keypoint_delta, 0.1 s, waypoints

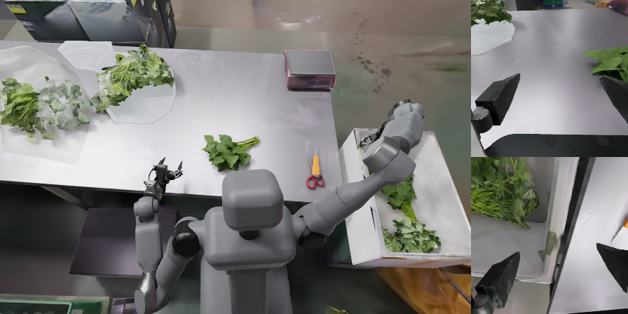R 639 1053 628, 1 98 18, -98 5 -21, 87. L -316 1120 582, 20 29 94, 98 1 -21, 88. Camera 1251, 0 88 47, 100 1 0

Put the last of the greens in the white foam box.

R457507514496506491487497487 L499499500505501499496501501
